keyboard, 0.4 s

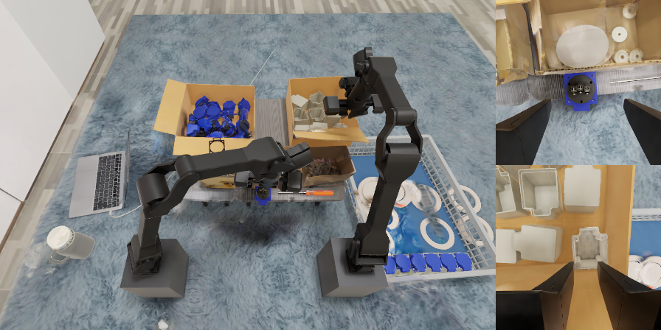R 334 679 645, -1 97 23, 100 0 4, 22. L 54 717 402, 1 95 31, 99 3 -11, 70. Camera 822, 0 84 55, 100 0 0

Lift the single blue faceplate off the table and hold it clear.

R> a4 f18 w3 k3 q1 x8 L> d5 f10 w6 i2 q1 x6
